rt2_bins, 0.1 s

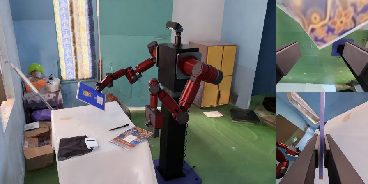R 599 -71 126, 50 84 -18, 52 -47 -71, 7. L 376 437 16, 0 0 -100, 1 -100 0, 78. Camera 901 1617 740, -32 -88 -34, -94 34 0

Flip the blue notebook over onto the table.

0 126 136 143 113 102 131 255 128 128 128 128 128 128 1
